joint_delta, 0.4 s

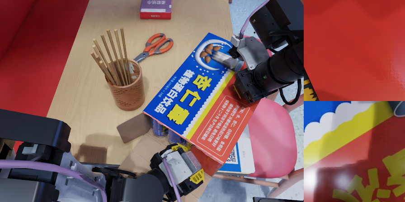R joints 30 77 61 -54 0 1, 256 -167 152, 30 16 -94, 48 -88 0, 0. L joints -88 108 20 65 -33 -9, 102 -54 56, 57 -76 -32, -81 -59 -5, 53. Camera -39 6 581, 50 8 -86, 8 -100 -5

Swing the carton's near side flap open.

L450481520494459485499
